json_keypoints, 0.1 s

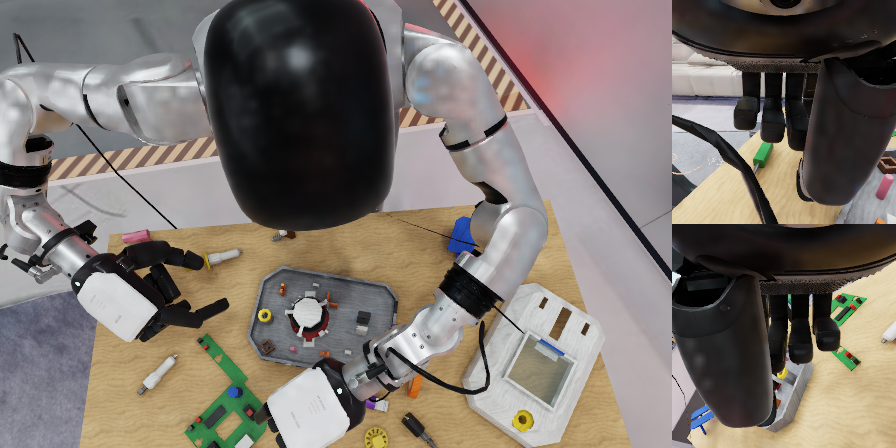R 107 -175 295, -35 74 -57, 90 43 -1, 62, tips 7 74 203, -10 190 198, -14 78 131, -32 80 122, -51 87 115. L 291 -62 221, -35 -16 -92, -29 96 -6, 40, tips -55 -86 193, -71 -177 185, -50 -79 119, -66 -79 108, -83 -84 96. Camera 295 -6 895, -39 5 -92, 13 99 0
{"right": {"points": [149.5, -263.7, 364.1, 69.9, -192.6, 295.5, 144.4, -157.4, 295.1], "thumb": [7.0, 73.8, 202.8], "index": [-10.0, 189.9, 197.6], "middle": [-14.2, 78.1, 130.8], "ring": [-31.8, 79.7, 122.1], "little": [-51.4, 87.3, 115.3]}, "left": {"points": [332.7, -41.9, 331.3, 282.2, -32.9, 218.7, 299.4, -90.5, 222.5], "thumb": [-54.6, -85.6, 192.8], "index": [-70.9, -177.0, 185.1], "middle": [-49.6, -79.0, 118.9], "ring": [-65.6, -78.6, 108.1], "little": [-83.4, -83.6, 96.0]}}

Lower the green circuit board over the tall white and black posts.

{"right": {"points": [149.6, -263.8, 364.0, 66.9, -194.2, 295.4, 147.6, -156.1, 295.0], "thumb": [7.0, 74.4, 203.1], "index": [-10.0, 189.5, 197.7], "ring": [-31.7, 79.7, 121.9]}, "left": {"points": [335.4, -77.1, 329.4, 286.6, -76.4, 216.0, 304.5, -130.8, 222.6], "thumb": [-54.4, -84.8, 192.6], "index": [-70.9, -177.3, 185.1], "little": [-83.3, -83.6, 95.9]}}
